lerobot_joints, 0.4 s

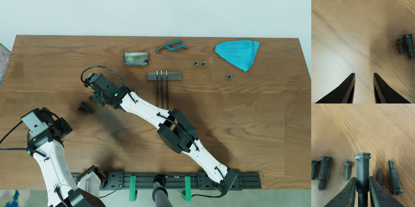R joints 54 147 125 -26 0 0, 388 283 75, 40 56 -73, 81 -59 0, 17. L joints 37 64 40 -40 1 -1, 204 413 122, 36 29 -89, 65 -76 1, 25. Camera 33 34 909, 34 -2 -94, 0 -100 2
{"right_j1.pos": 54.4, "right_j2.pos": 146.9, "right_j3.pos": 125.3, "right_j4.pos": -25.5, "right_j5.pos": 0.0, "right_j6.pos": -0.2, "right_grip.pos": 19, "left_j1.pos": 37.4, "left_j2.pos": 63.7, "left_j3.pos": 40.0, "left_j4.pos": -39.7, "left_j5.pos": 1.1, "left_j6.pos": -1.3, "left_grip.pos": 28}

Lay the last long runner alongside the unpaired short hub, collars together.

{"right_j1.pos": 55.4, "right_j2.pos": 150.6, "right_j3.pos": 128.8, "right_j4.pos": -24.8, "right_j5.pos": 2.1, "right_j6.pos": 2.3, "right_grip.pos": 0, "left_j1.pos": 38.9, "left_j2.pos": 61.9, "left_j3.pos": 38.3, "left_j4.pos": -38.7, "left_j5.pos": 1.3, "left_j6.pos": 0.1, "left_grip.pos": 28}
